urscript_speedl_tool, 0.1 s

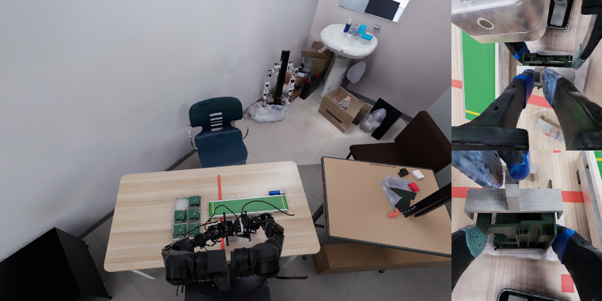R 12 1351 392, -85 52 -9, -11 0 99, 57. L 2 1289 388, 45 81 37, 10 36 -93, 8. Camera 1396, -2 82 57, 100 3 0

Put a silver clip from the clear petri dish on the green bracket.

speedl(in_tool([0.000, 0.000, 0.000, 0.00, 0.00, 0.00]), a=5) # right
rq_move(210) # right
speedl(in_tool([-0.010, 0.011, 0.023, 0.02, -0.01, 0.05]), a=5) # left
rq_move(255) # left
